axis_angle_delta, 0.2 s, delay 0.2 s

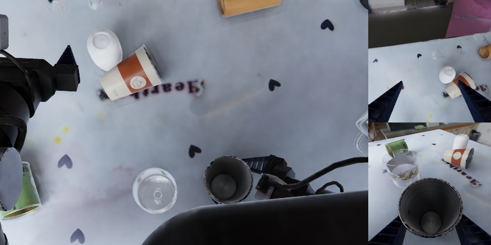R 227 -61 76, 45 78 -42, 87 -50 0, 71. L 440 218 239, 80 -13 -58, -16 -99 0, 103. Camera 139 21 889, 24 -3 -97, -11 -99 0

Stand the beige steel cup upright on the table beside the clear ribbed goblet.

right position: 0.0 0.0 -0.9; rotation: -0.32 -0.52 0.79 0.1; gripper: 3.1
